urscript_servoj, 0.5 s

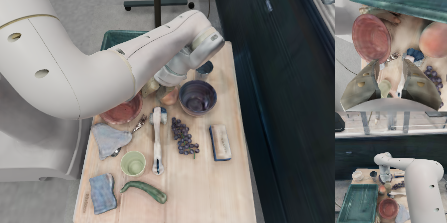R joints 9 55 39 66 -14 94 -53, 526 0 137, -48 -8 -87, 86 16 -49, 57. Camera 566 -383 768, 2 45 -89, 100 -3 1
servoj([0.1601, 0.9567, 0.6874, 1.1539, -0.2446, 1.6417, -0.9304])
rq_move(163)

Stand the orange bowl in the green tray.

servoj([0.2010, 1.0019, 0.6769, 1.0971, -0.2362, 1.7119, -0.9349])
rq_move(162)
